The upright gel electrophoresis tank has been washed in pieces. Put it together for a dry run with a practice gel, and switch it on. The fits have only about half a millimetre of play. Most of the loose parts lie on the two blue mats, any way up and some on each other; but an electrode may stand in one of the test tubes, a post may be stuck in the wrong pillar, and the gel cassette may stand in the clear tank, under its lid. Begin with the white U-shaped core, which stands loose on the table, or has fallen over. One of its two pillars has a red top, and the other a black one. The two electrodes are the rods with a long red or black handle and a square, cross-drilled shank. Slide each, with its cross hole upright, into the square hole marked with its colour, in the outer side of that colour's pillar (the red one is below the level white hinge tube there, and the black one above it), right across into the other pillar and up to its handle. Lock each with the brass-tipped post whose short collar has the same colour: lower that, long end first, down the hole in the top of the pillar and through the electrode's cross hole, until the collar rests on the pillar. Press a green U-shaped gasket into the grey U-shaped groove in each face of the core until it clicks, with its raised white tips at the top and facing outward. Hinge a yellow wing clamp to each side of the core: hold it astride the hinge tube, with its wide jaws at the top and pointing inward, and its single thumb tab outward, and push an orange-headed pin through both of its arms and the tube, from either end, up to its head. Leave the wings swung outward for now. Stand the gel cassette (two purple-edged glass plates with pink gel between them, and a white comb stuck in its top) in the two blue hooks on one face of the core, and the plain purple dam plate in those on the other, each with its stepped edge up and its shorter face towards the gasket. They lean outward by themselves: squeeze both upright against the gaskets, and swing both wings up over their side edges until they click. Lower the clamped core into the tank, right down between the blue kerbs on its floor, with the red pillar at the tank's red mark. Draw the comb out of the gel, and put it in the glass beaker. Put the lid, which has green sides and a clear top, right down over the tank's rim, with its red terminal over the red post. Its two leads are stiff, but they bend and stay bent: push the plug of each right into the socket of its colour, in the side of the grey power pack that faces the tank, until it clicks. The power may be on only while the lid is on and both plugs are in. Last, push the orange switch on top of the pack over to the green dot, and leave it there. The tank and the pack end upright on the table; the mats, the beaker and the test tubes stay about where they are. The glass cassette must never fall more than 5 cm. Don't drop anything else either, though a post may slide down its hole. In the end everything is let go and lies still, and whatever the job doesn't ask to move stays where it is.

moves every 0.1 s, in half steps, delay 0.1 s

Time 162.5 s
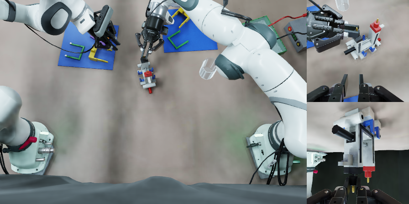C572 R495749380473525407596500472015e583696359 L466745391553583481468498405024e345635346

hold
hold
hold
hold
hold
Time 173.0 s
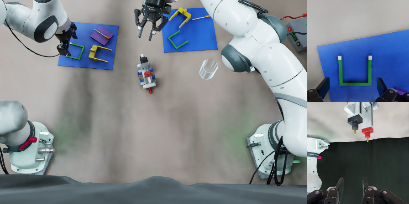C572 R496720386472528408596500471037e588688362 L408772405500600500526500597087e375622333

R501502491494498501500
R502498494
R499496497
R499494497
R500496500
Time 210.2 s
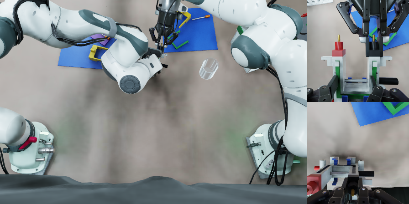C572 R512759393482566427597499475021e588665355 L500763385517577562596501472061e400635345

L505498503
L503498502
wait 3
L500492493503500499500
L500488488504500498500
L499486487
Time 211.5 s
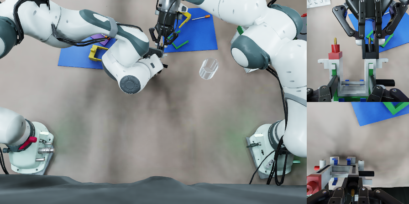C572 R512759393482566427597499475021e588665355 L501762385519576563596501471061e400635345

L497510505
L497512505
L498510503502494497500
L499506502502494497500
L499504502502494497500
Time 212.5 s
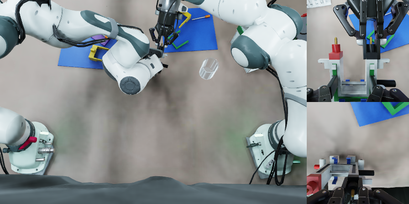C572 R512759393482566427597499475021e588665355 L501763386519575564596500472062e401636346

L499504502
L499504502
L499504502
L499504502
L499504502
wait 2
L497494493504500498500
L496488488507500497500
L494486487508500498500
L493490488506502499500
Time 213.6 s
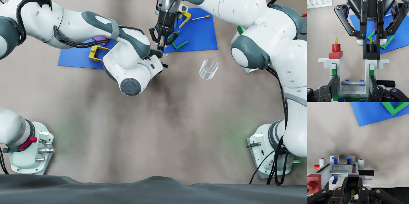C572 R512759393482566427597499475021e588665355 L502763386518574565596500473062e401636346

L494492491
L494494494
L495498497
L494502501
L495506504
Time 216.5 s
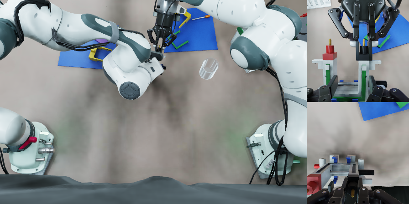C572 R510759391482565426597500476021e587665354 L502760382520574564596498472062e400634343

R515502517 L396428499488504511500
R511502512 L384436506482504512500
R507502507 L378438512481504514500
L376442511481504514500
L383444508484504514500
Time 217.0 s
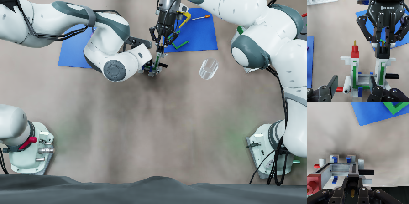C572 R512759393481565427597500474021e588665355 L489750384519583553596497471062e390623331

L389448507487504513500
L396452506492502512500
L406456506497502512500
L422462507502502508500
L435464505503502507500
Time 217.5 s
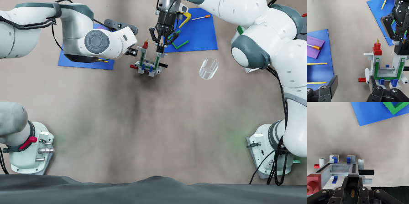C572 R512759393481566427597500474021e588665355 L474744387514591539595498470062e387617312

L448468502
L454470501502502504500
L460474500
L460474500501502503500
L460474500
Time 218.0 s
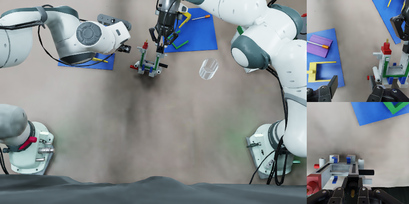C572 R512759393482566427597499475021e588665355 L468741388513592536595499469062e386615304

L460474500502500504500
L460474500
L466474497
L470476495
L474478493
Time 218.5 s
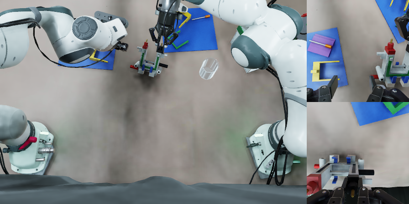C572 R512759393482566427597499475021e588665355 L466740389513593534595499469062e385615303

L474480493
L476480494
L476480494
L478480498
L483478501
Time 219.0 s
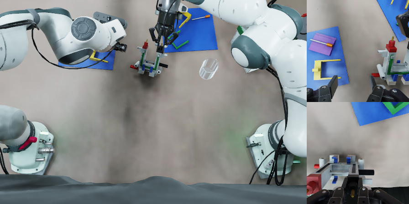C572 R512759393482566427597499475021e588665355 L464741388512593534595499469062e385615301

L491478503
L498484503
L503492502
L506500502
L506506502
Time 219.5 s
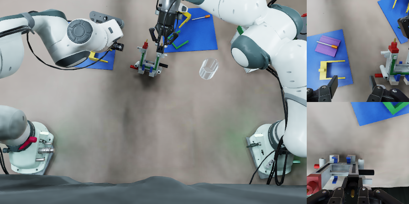C572 R512759393482566427597499475021e588665355 L462737388511592538595501469062e385615295

L506508502
L506508502
L506508502
L506506502
L506506502
L506506502
L506504502
L505500503
L506496506
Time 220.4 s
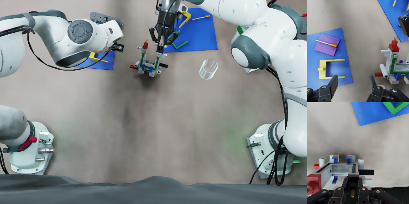C572 R512759393482566427597499475021e588665355 L462738388511592537595501469062e385615296

L504496505
L502496504
hold
hold
hold
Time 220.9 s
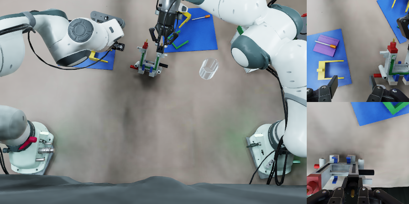C572 R512759393482566427597499475021e588665355 L463738388512592537595500469062e385615296

R499494502
R499488502
R498482499
R498474496503502499490
R495470485512502496490
R493464474523502494490
R491460459533502490490
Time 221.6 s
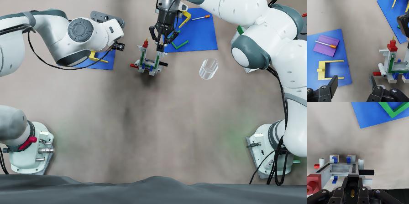C572 R512759395482569430597500476021e588663353 L463738388511592537595500469062e385615296

R494460444538502486490
R499460432539504484490
R503462428536504485490
R509466427536506485490
R511470431535506487490
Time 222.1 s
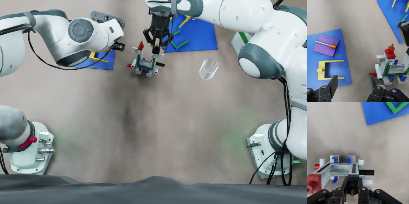C572 R507755390489585449598500478021e586649340 L463738388512592537595500469062e385615296

R514476435535508487490
R514478435536508488490
R512480437536508488490
R511482438536508488490
R514482449524508492490
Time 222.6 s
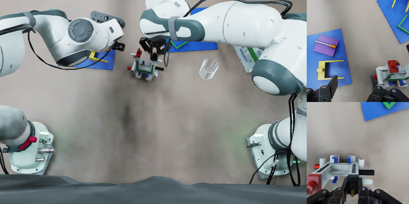C572 R505754381496596472597497478021e587638327 L463738388511592537595500469062e385615296

R514484457523508494490
R516486465522508495490
R515486469524508496490
R514484471517508496490
R512484470514508497490
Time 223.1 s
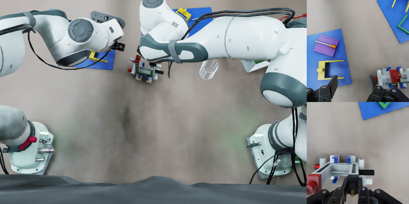C572 R504755376501599488597496477021e588634319 L463738388511592537595500469062e385615296

R513484473514508497490
R512484477516506498490
R510486473518506498490
R510484473516506498490
R512484477512508500490
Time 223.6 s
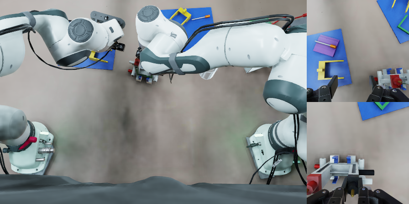C572 R504755373504600497597496477021e588632315 L463738388511592537595500469062e385615296

R514482483506508502490
R516480489503508502490
R519480493503508502490
R517480492503506502490
R514482490
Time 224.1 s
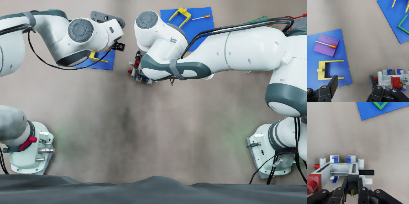C572 R504755372504600500597496475021e589632313 L463738388511592537595500469062e385615296

R510486488
R504494491
hold
R498504503
R496506507
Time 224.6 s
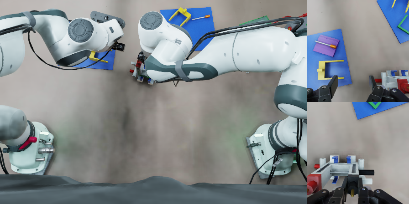C572 R506753369503600501596497474021e592629312 L463738388511592537595500469062e385615296

R496504507
R494504506
R494504506
R495504504
R495504504
R495504504
R495504504
R495502504
R495500504
R496498502
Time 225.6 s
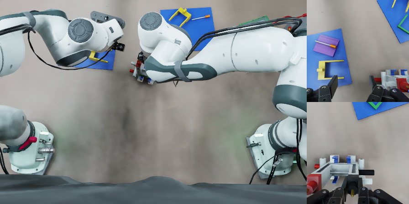C572 R506753370504600501596497474021e591630312 L463738388511592537595500469061e385615296

hold
hold
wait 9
R502502497e501500506
R504510498498500499490e505502518
R505520496e509502534
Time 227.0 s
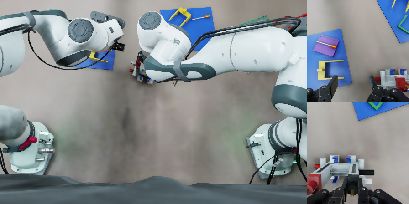C572 R505753370504600501597497474021e591630313 L463738388511592537595500469061e385615296

R504522498e516504549
R501520498e520504554
R496512500e522502550
R491508499e518502538
R491506496e510502521
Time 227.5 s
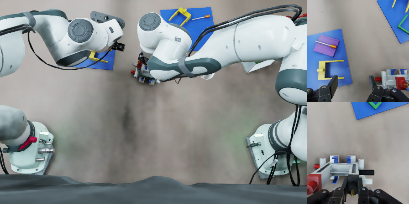C572 R507756371505600500597495475021e594630320 L463738388511592537595501469061e385615296

R490506493
R488506492
R488506492
R490506493
R492504497
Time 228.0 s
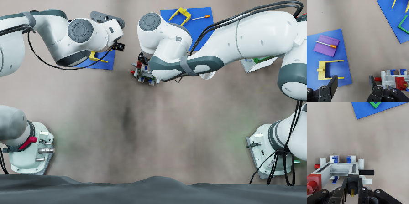C572 R506756370505600500596495474021e595630322 L463738388511592537595501469061e385615296

R497504501
R501504503
R501504503
R502504501
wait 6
R502502501499500502516
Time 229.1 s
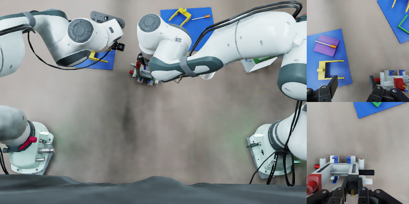C572 R505756370504600501596496474021e595631322 L463738388511592537595501469061e385615296

R502502501499500502516
R503502499499500502516
R502502497500500500511
R504502493
R503500492
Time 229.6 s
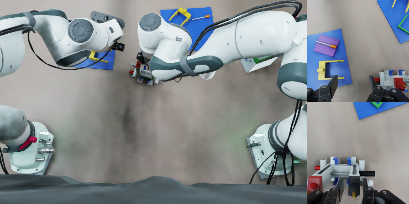C572 R505757371503600501596497473036e595631323 L463738388511592537595501469061e385615296

R503500495
R502498497
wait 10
R502498501
hold
hold
hold
hold
hold
hold
hold
R500476500
R500454500
R500432500
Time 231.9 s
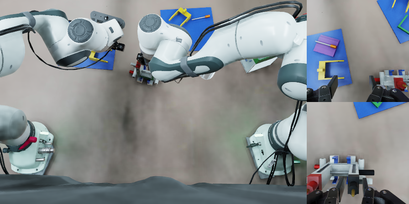C572 R505756370503600501596497474036e596630322 L463738388511592537595501469061e385615296

R499420497
R497438498
R493464496
R491488496
R491502496
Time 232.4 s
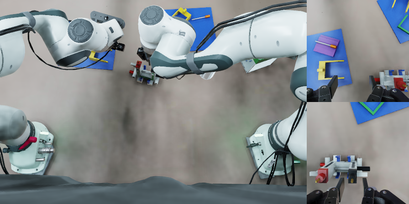C572 R506745370503600503596498473036e600626319 L463738388511592537595501469061e385615296

R491506496
R491506496
R489506498
R489506498
R487506499
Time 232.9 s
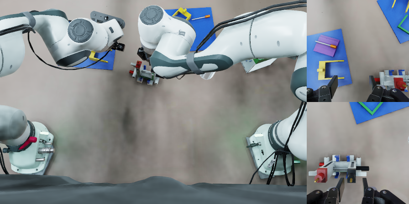C572 R507745370504600502596497473036e600627319 L463738388511592537595501469061e385615296

R489504498
R493502500
hold
hold
R503496502
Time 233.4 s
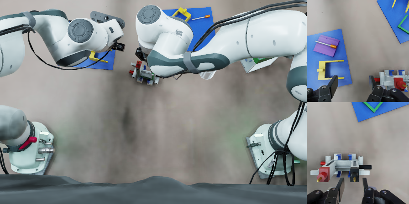C572 R505746370504600501596497473036e598628320 L463738388511592537595501469061e385615296

R504498500
R504498500
R504498500
R504498500
R503498499
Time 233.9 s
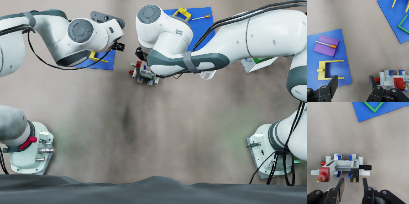C572 R505745370504600501596497473036e598628320 L463738388511592537595501469061e385615296

R504498498
R502498497
R502498497
R508496503499498502500e507496497
R520490513499496502500e514492497
R540482531500490500500e527486496
R566470550500486500500e540478493
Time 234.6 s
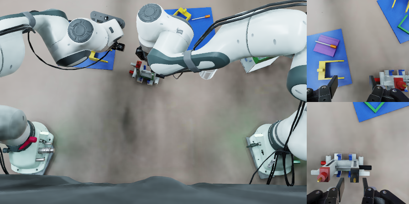C572 R505745371503600500597497475036e599627320 L463738388511592537595501469061e385615296

R592460564500480500500e555470488
R615452572502476501500e570464481
R635446575502472501500e580460473
R651444572502470501500e586458463
R663444565500466500500e589460455
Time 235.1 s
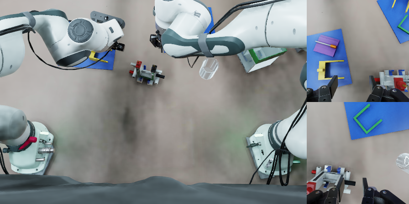C572 R521738385503600500599497490036e608623319 L463738388511592537595501469061e385615296

R669446555500466500500e589462448
R670448546501464503500e586466441
R666452534501466503500e583470435
R661458523501466503500e578476431
R652462512501468503500e571480431
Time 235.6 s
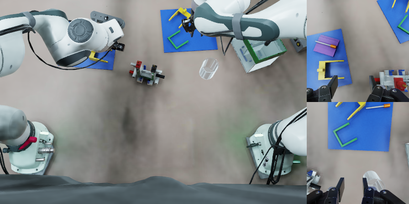C572 R552728398503600499599497513036e622618313 L463738388511592537595501469061e385615296

R637468503500470504500e563484431
R618474495501474506500e554488435
R598480492501478506500e545492441
R576486490502482504500e536494452
R551490488501488503500e526496464
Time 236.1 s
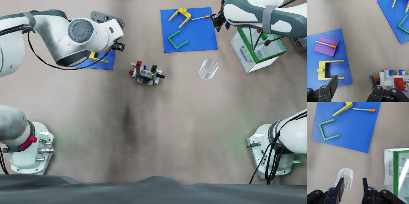C572 R575723401501600499595500531036e631615303 L463738388511592537595501469061e385615296

R528494490502492501500e516498475
R513498492
R506500494
R505500496
R504498498
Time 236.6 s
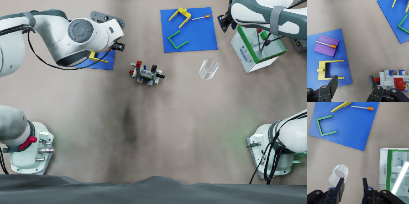C572 R580722400500600499594500535036e634615300 L463738388511592537595501469061e385615296

R504498498
R504498498
R503498499
hold
hold
hold
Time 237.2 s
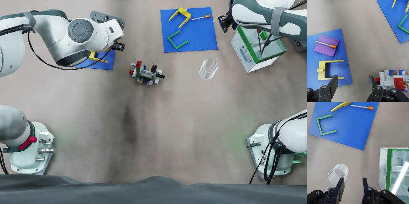C572 R580722399500600499594500535036e634615299 L463738388511592537595501469061e385615296

R500502504
R500502504
hold
hold
hold
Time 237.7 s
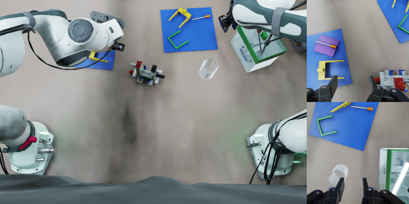C572 R581722399500600500594500535036e634615299 L463738388511592537595501469061e385615296

hold
L524512511496490500464
L551524521496480500464
L572536528492474497464
L594544535489470495481
L605550540484470492500
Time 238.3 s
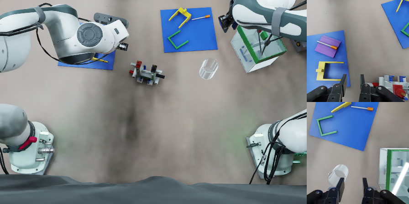C572 R580722399500600500594500535036e634615299 L466739390507591541597503478027e387616303

L606552542482468491500
L606558542482468491500
L605560537484468492500
L600560534486468496500
L601558532488468497500
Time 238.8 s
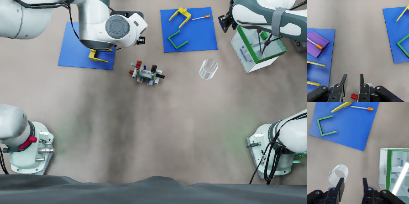C572 R580722399500600500594500535036e634615299 L482746397504593537600497497025e389623330

L600556534489468498500
L597554534491468499500
L596556536491468499500
L595558538491468499500
L593558536491468499500
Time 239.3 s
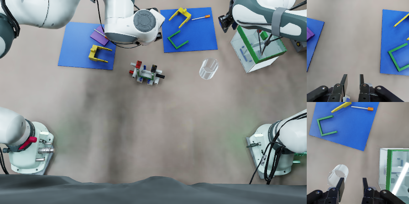C572 R580722399500600500594500535036e634615299 L498753402499594533598495517025e400635345

L593562536491468499500
L594562535493466500500
L591562533493468500500
L589560529490470501500
L580558523490472501500
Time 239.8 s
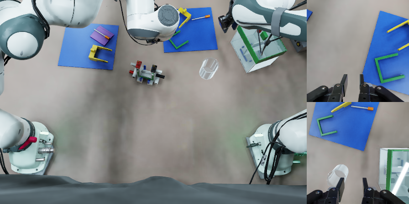C572 R580722399500600500594500535036e634615299 L513760409495595531593493536025e412650352

L569554518490474501500
L556548510490478501500
L546542503487482501500
L537538498487484501500
L530534493487486501500
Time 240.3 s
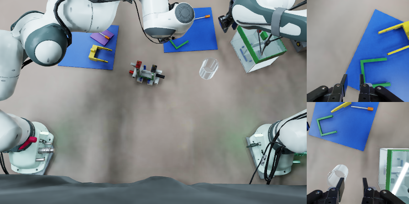C572 R580722399500600500594500535036e634615299 L524765414493595530588492547025e423664353

L526534493489488502500
L524534489489490502500
L522532488489490502500
L521532485487490501500
L520532484487490501500
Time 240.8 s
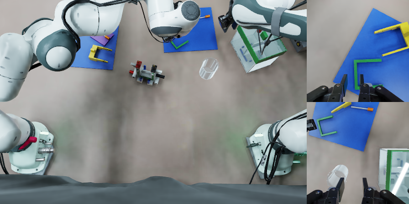C572 R580722399500600500593500535036e634615299 L528766417492595529585491552025e427671352

L514530483489492502500
L508530481489494502500
L504528479489496502500
L500526478489498502500
L500524478489498502500
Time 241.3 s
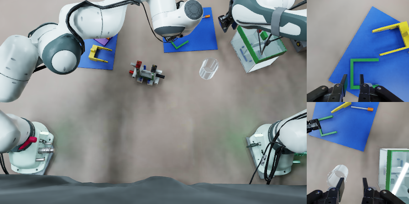C572 R580722399500600500593500535036e634615299 L530768417492596528583491554025e430675352

L498522477489498502500
L500520481491498503500
L500514488493500503500
L503508495
hold
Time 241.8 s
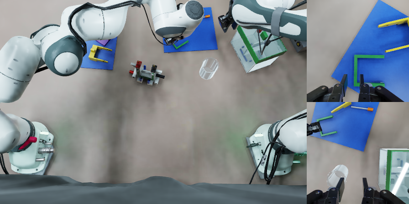C572 R580722399500600500593500535036e634615299 L530770414490597524582494557025e431676351

hold
L498496503
L497496501
hold
hold
